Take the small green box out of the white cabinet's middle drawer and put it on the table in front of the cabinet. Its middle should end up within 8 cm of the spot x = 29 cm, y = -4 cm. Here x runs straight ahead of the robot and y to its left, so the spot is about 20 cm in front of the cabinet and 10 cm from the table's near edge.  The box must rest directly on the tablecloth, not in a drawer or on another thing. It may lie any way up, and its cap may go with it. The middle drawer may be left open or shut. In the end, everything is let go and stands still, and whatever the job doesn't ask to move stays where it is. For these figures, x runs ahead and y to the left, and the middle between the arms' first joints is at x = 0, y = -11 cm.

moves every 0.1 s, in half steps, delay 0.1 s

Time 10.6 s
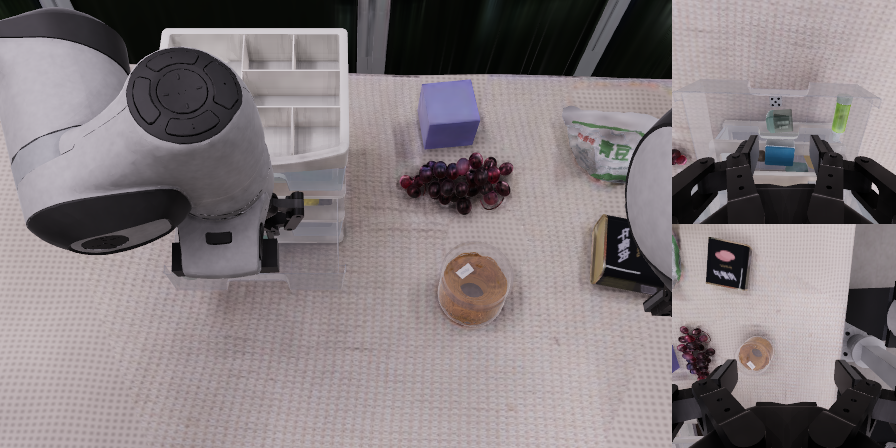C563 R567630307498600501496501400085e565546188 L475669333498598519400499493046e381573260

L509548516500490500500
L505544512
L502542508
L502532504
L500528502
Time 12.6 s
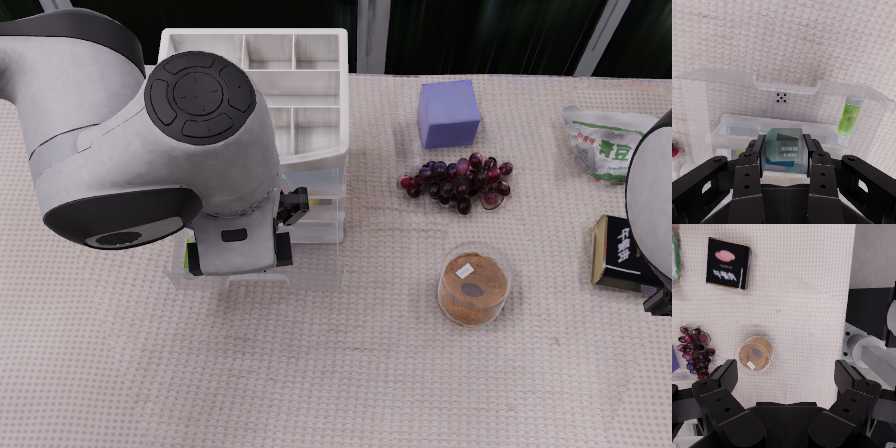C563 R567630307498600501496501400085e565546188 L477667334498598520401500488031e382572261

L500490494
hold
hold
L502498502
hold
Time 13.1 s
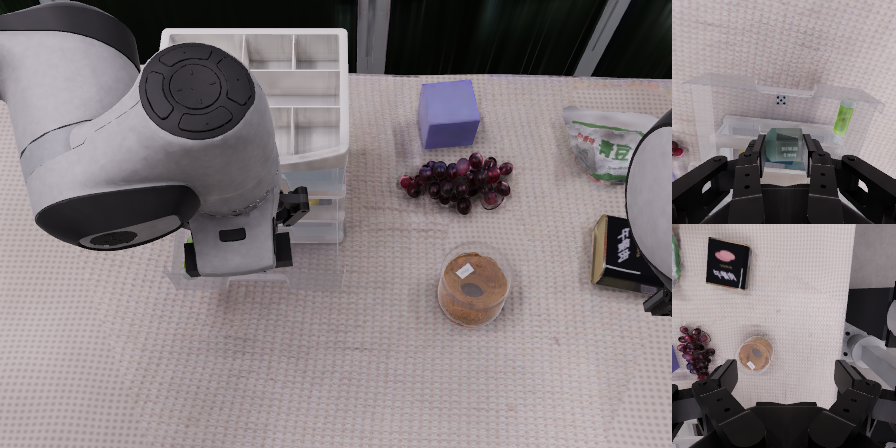C563 R567630307498600501496501400085e565546188 L477666333498598520401500488031e382571259

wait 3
L507500480
L514500457
L519500433
L517498429
L513498441
L513508443
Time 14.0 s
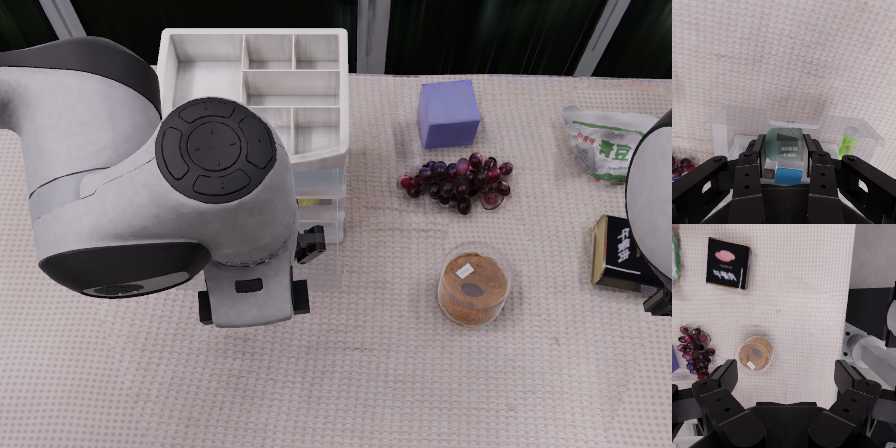C563 R567630307498600501496501400085e565546188 L482666319498598520401500489031e381570256

L515520441
L515522443
L512538459
L509554472
L509562476
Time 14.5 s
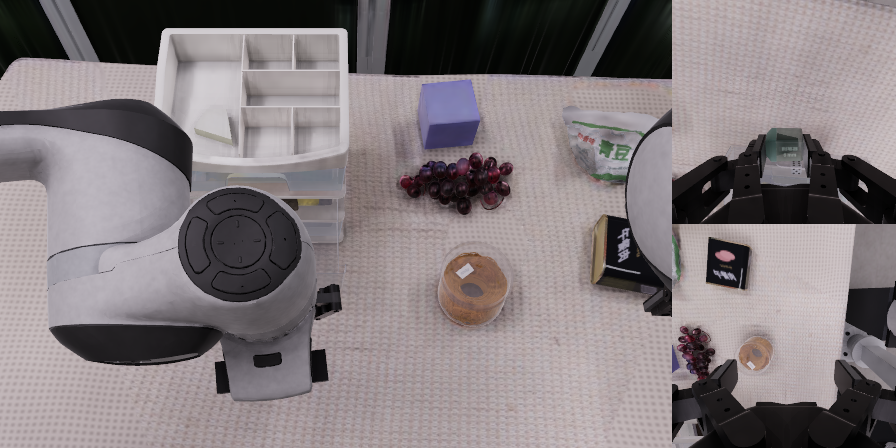C563 R567630307498600501496501400085e565546188 L485674307498598520401500488031e382570257

L509562480
L505564486e526500543
L503564484e524504545
L507556484
L506544490
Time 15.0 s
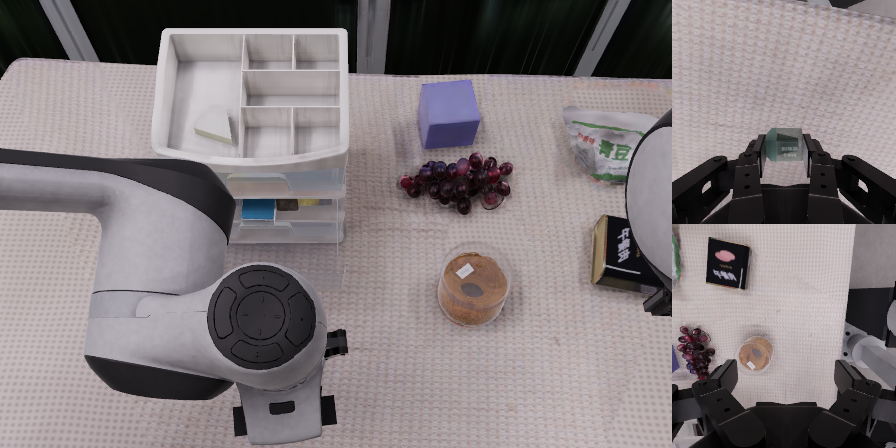C563 R567630307498600501496501400085e565546188 L487689302498598520401500488031e388569266

L502540494
L502532496
L502526496
L502520496
L500516496
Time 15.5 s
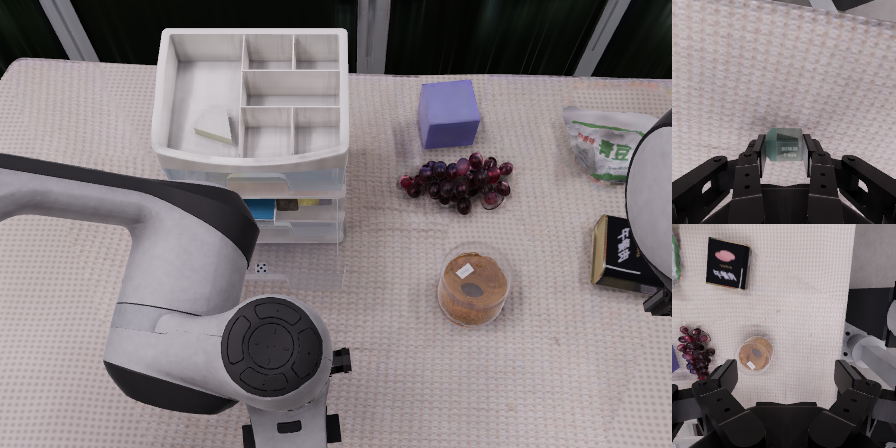C563 R567630307498600501496501400085e565546188 L488697300498598520401500488031e392571273

L500514498
L500514498
L502516498
L502514496
L500508498
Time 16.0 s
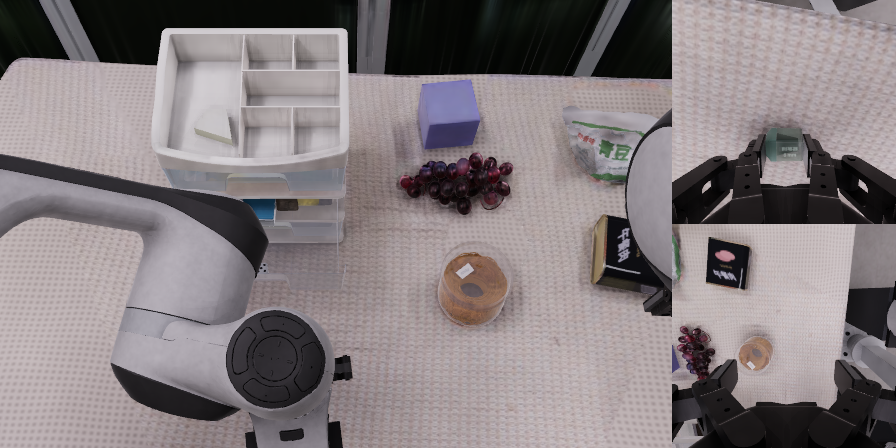C563 R567630307498600501496501400085e565546188 L488700299497598520401500488031e393572275

hold
hold
hold
hold
L498500500500500500524
L500500500500500500524
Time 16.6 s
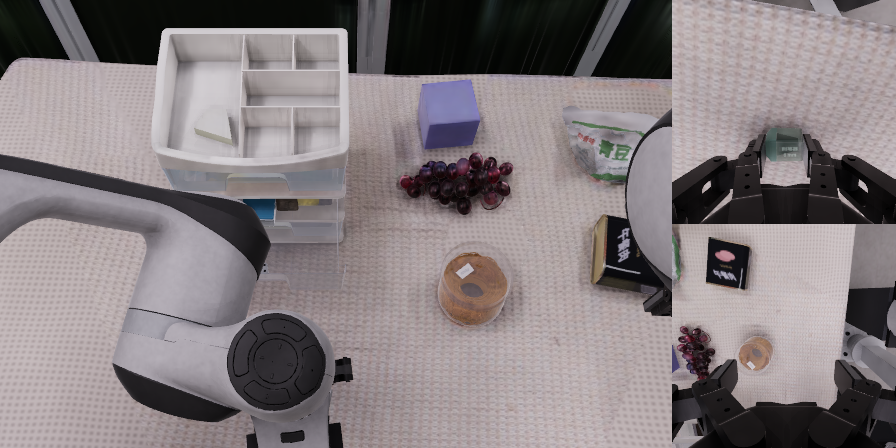C563 R567630307498600501496501400085e565546188 L488700299498598520401500488031e394572276

L500498500500500500524
L500498500500500500517
L500480498500500500508
L500460494
L498434492
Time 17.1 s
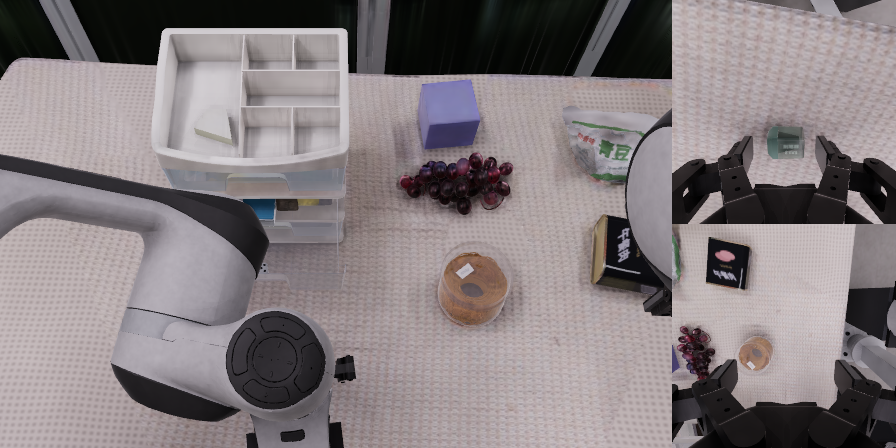C563 R567630307498600501496501400085e565546188 L489697299498598520401501488056e392571272

L493422488
L496422490
L495432488
L498464492
L498490496
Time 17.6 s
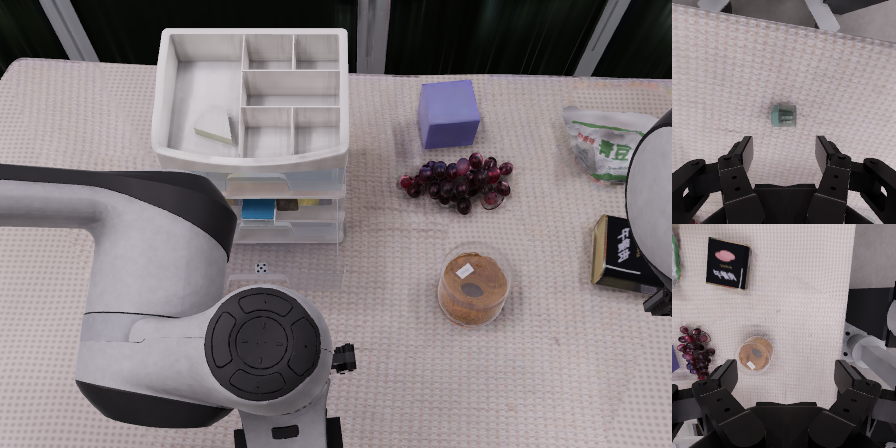C563 R567630307498600501496501400085e565546188 L488680297498598520401501488056e386568260

L500504498
hold
hold
hold
hold
hold
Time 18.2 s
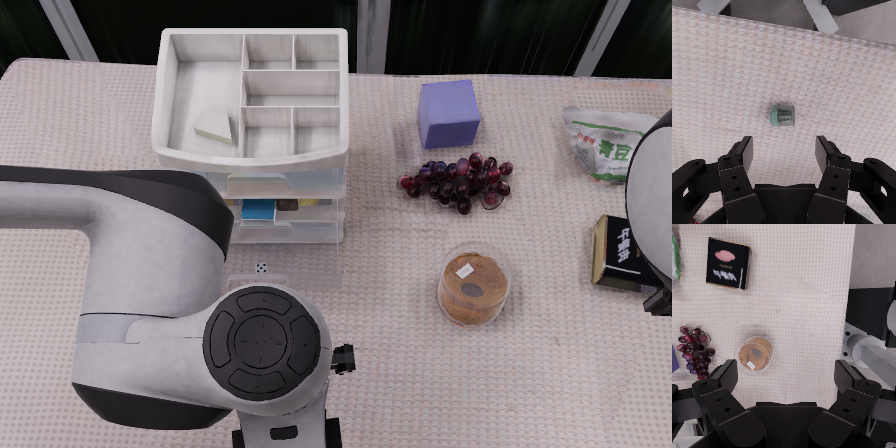C563 R567630307498600501496501400085e565546188 L488680297498598520401500488056e385568259

hold
hold
hold
hold
hold
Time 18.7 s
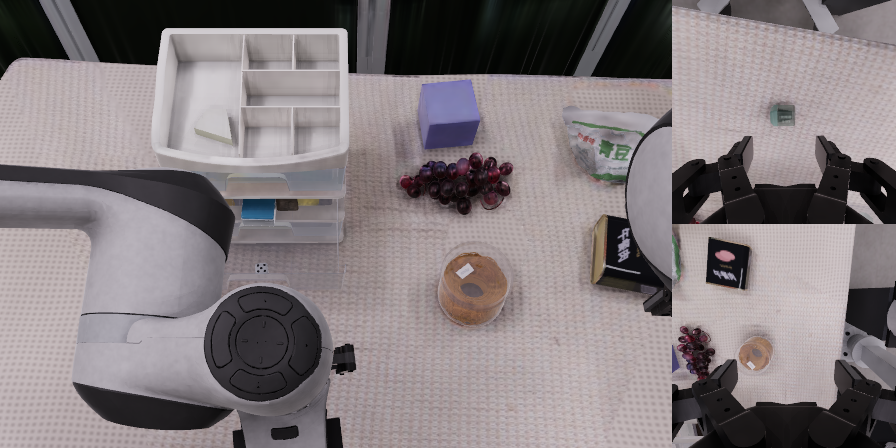C563 R567630307498600501496501400085e565546188 L488680297498598520401500488056e385568259

hold
hold
hold
hold
hold
